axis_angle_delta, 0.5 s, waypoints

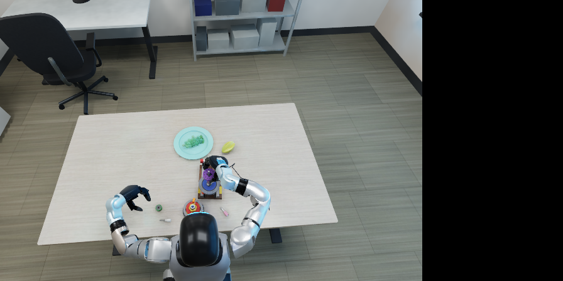R 336 -45 207, -25 72 -65, 96 29 -6, 61, tips -57 46 113, -56 118 120, -62 49 36. L 240 263 143, -35 -47 -81, 82 -57 -3, 42, tips 4 55 125, 4 107 131, 42 42 54. Camera -154 -32 1215, 56 -3 -83, -7 -100 -1

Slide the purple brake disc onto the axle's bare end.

right position: 0.0 0.1 -1.9; rotation: -0.19 -0.74 0.64 0.5; gripper: 4.6; index: 0.0 0.0 0.0
left position: 0.0 0.0 0.0; rotation: 0.66 -0.67 -0.33 1.0; gripper: 4.8; thumb: 0.0 0.0 0.0; index: 0.0 -0.1 0.0; middle: 0.0 0.0 0.0
